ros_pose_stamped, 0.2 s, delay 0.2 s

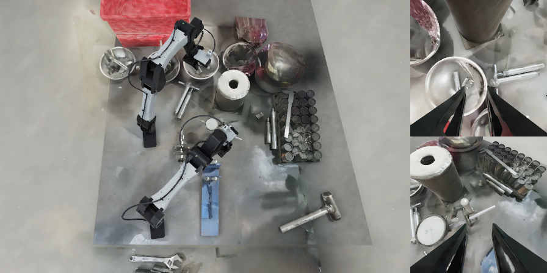R 382 86 233, 56 40 -73, 59 -81 1, 43. L 307 494 156, 26 -25 -93, -64 -77 2, 37. Camera 262 -113 1280, 3 20 -98, 99 -13 0
right_pose: {position: {x: 0.3824, y: 0.0858, z: 0.2335}, orientation: {x: -0.884, y: -0.288, z: -0.353, w: 0.111}}
right_gripper: {position: 0.0425}
left_pose: {position: {x: 0.3069, y: 0.4944, z: 0.1562}, orientation: {x: 0.925, y: -0.333, z: 0.169, w: 0.074}}
left_gripper: {position: 0.0371}

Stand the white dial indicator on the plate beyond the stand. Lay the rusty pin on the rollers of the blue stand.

right_pose: {position: {x: 0.3761, y: 0.1052, z: 0.2540}, orientation: {x: -0.859, y: -0.320, z: -0.375, w: 0.138}}
right_gripper: {position: 0.0430}
left_pose: {position: {x: 0.3136, y: 0.5553, z: 0.1246}, orientation: {x: 0.945, y: -0.290, z: 0.144, w: 0.038}}
left_gripper: {position: 0.0312}
